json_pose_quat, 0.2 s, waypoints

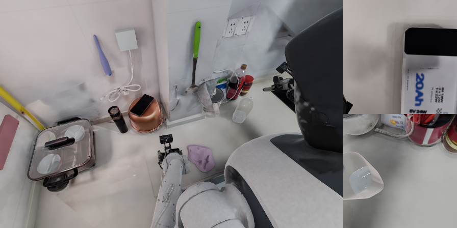R 455 -449 488, 75 31 -58, 38 -92 -1, 121. L 332 220 269, 56 -8 -82, -15 -99 -1, 120. Camera 18 320 1071, 58 -20 -79, -34 -94 -1
{"right": {"position": [0.455, -0.449, 0.488], "rotation": [0.091, -0.873, -0.172, -0.448], "gripper": 0.121}, "left": {"position": [0.332, 0.220, 0.269], "rotation": [0.019, 0.952, -0.071, 0.298], "gripper": 0.120}}

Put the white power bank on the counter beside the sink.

{"left": {"position": [0.331, 0.210, 0.269], "rotation": [0.022, 0.951, -0.078, 0.298]}}
